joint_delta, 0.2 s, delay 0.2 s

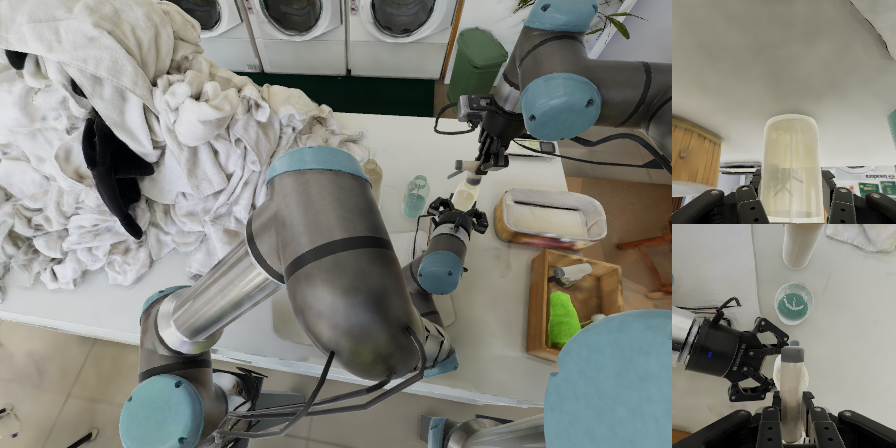R joints 87 -81 98 -107 -90 -276, 547 -197 214, 0 0 -100, 100 6 0, 21. L joints 23 -42 110 -211 -47 -27, 555 -198 58, 85 -28 -44, 31 95 0, 54. Camera 76 7 767, 46 14 -87, 15 -99 -7

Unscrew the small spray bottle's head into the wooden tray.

R499493484523500372480 L500500500500500500460
